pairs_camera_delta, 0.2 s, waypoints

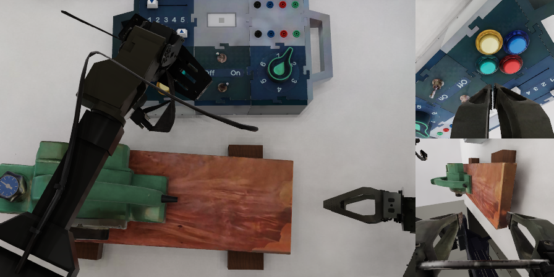R 202 107 768, -92 1 40, 39 18 90, 69. L -50 -127 801, 11 -6 99, -73 -68 4, 0. Camera 907, 0 -17 -98

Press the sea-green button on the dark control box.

R: position x=+0 y=+0 z=+0 rotation rx=-0.1 ry=-0.5 rz=-0.6 grip=+1 | L: position x=-2 y=+7 z=+29 rotation rx=+0.1 ry=+0.1 rz=+0.1
